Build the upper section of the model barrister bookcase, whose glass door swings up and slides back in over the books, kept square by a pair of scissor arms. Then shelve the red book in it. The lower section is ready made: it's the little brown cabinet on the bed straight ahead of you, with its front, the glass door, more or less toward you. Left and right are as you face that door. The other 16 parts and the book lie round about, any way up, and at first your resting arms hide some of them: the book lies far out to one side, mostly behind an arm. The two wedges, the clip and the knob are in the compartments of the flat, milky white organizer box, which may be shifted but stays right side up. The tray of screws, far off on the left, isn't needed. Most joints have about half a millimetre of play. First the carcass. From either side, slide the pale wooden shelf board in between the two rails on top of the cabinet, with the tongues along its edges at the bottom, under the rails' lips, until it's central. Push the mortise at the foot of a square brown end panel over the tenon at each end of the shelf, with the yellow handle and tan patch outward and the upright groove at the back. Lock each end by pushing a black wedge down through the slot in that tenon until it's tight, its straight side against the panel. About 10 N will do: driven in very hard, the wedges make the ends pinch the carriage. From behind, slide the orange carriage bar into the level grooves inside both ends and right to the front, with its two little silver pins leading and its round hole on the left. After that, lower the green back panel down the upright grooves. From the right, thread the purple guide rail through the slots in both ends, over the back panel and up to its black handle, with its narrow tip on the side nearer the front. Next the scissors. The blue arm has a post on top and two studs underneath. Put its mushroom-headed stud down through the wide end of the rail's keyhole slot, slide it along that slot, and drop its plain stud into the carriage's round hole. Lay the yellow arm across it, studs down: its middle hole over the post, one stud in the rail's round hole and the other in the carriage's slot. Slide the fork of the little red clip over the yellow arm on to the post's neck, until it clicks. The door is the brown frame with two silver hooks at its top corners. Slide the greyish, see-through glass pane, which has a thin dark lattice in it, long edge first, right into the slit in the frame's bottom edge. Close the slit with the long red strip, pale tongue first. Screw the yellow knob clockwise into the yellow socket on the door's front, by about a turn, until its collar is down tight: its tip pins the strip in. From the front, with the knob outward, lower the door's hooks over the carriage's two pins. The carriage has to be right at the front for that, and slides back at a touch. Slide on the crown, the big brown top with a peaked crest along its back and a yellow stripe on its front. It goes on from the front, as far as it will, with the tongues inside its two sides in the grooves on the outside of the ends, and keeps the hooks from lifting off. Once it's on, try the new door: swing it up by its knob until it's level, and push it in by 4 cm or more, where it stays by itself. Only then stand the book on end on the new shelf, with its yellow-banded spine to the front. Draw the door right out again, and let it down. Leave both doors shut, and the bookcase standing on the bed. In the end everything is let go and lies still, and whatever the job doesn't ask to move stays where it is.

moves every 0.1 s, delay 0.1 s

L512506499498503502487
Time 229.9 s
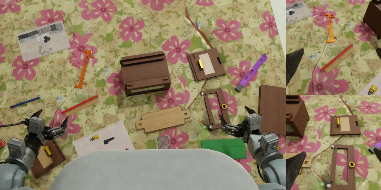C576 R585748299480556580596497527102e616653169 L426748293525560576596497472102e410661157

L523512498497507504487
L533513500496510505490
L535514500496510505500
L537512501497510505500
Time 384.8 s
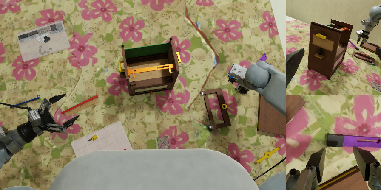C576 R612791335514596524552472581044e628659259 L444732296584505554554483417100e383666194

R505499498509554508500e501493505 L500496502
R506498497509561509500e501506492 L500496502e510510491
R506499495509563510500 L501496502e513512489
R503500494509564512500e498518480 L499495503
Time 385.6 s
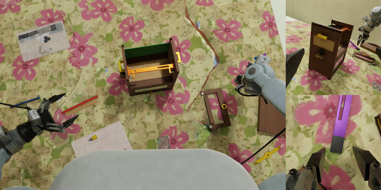C576 R614791336523595520584491446044e627665253 L444732297584505554554483417100e387669191

R499500499501507502500 L499496503
R498500500 L500496502
L500497501
L500497501
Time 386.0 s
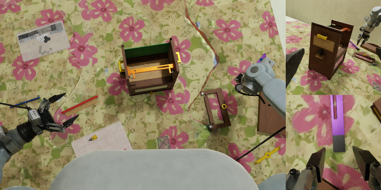C576 R613791335522596519575496434044e626667251 L444732297584505554554483418100e389671190

L500496502
L500496502
L500496502
L500497502
L500497501
L501497501
L500497501
L500497501
R501508501 L500497501
R502515501 L501497501
R502515501 L501497501
R503512501 L500498501
R502511502
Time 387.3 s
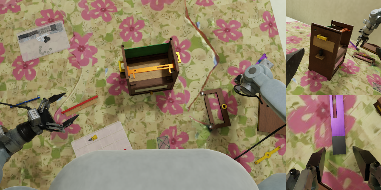C576 R614795336522596519575496434044e624669252 L444732297584504554554483417100e389671190

R502509502
R502507502
R502505503
R501506503
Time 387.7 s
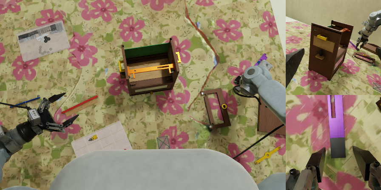C576 R615799336522596519575495434044e622671253 L444732297584504554554483417100e389671190

R501506504
R501505503
R501503503
R500501503
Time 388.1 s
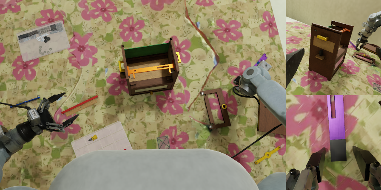C576 R615801336522596518575495434044e621672254 L444731297584504554554483417100e389671190

R500499502
R499499502
R499499502
R499499502
R499499502
R499499502
R500499502
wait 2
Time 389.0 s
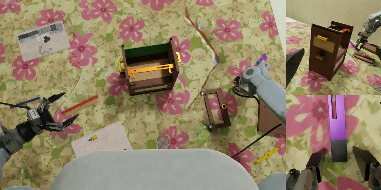C576 R615801336522596519575496434044e621672254 L444731297584504554554483417100e389671190

hold
hold
R500500500499500500460
R500500500499500500460
R501500500500500500467
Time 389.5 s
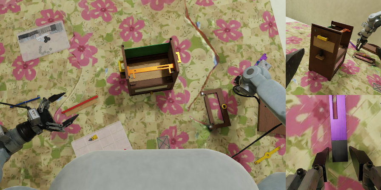C576 R615801337522596519575496434028e621672254 L444731297584504554554483417100e389671190

R500501499500500500477
R500501499500500500477
R500501499500500500477
R501490499
R501480499
R500477500499495499490
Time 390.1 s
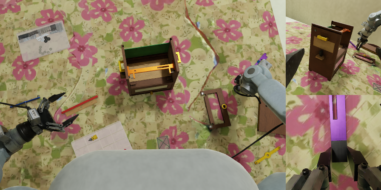C576 R615799337521596519576496435024e622671254 L444731297584504554554483417100e389671190

R497480502497490500490
R497481505496486500490
R500480507497483500490
R498480509497482500490
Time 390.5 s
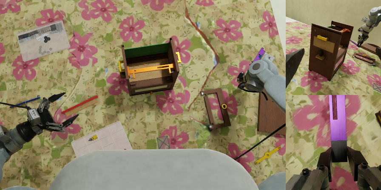C576 R614791337519597518585493448024e626666254 L444731297584504554554483417100e389671190

R497481510497482500490
R495482512497481501490
R497482512497482501490
R498482513498482501490e505473520
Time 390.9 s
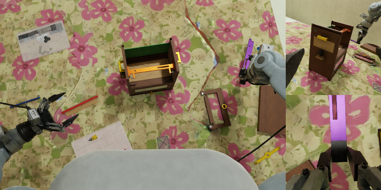C576 R612783341513598517596492474024e628660257 L444731297584504554554483417100e389671190

R499482513498482500490e505459531
R503482512497481499490
R502482513498481499490
R503483513498481499490
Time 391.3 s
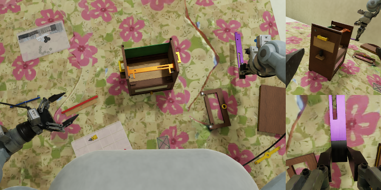C576 R610777345506598516600494501024e629646268 L444731297584504554554483417100e389671190

R500483513498481500490
R501483514499481500490
R501483515499482500490
R498484515499482501490e490480519
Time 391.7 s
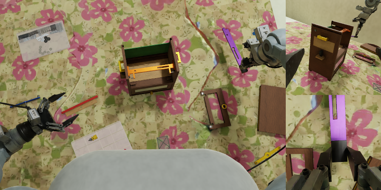C576 R608770350500599514595495530024e626635277 L444731297584504554554483417100e389671190

R497483516500481501490
R499484515500482500490
R498484515500482501490
R495484516500482502490e485483519
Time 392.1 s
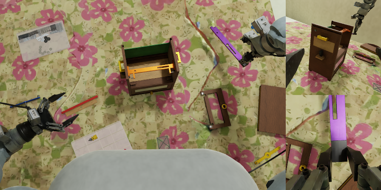C576 R606764354494599512584498555024e622629283 L444731297584504554554483417100e389671190

R497484517501482502490e484484519
R499484516501481501490
R499485515501482501490
R496485516501482501490
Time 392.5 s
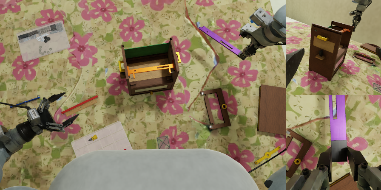C576 R603758359488599510565501576024e616624289 L444731297584504554554483417100e389671190

R495485516501482502490
R494485516502482502490
R495486516502482502490
R492486516502482503490
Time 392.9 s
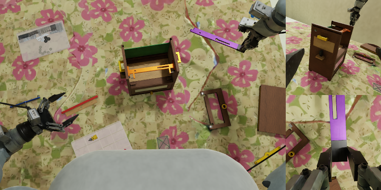C576 R600753364482598506542502591024e612622293 L444731297584504554554483417100e389671190

R492486517502482503490
R492488514502482503490
R490490514503482503490
R489492511502484502490
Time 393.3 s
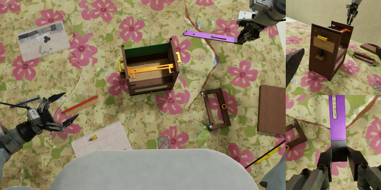C576 R596747369476597503516501599024e607623297 L444731297584504554554483417100e389671190

R489494509502487502490
R490495508502489502490e496507502
R495497504501494501490e499507500
R492498504501495502490
